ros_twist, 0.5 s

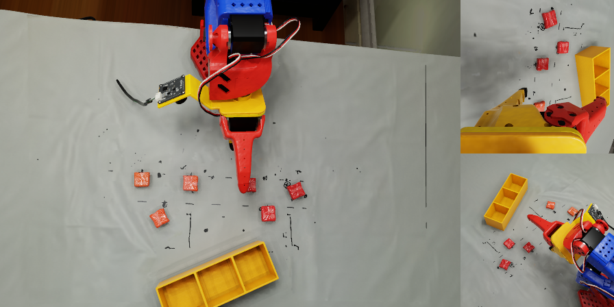R 140 14 54, 49 5 -87, 87 8 49, 79. Camera 240 -30 464, -23 9 -97, -4 99 10

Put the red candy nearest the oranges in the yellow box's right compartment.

twist: {linear: {x: 0.043, y: 0.033, z: -0.024}, angular: {x: -0.02, y: 0.74, z: -0.09}}
gripper: {position: 0.036}
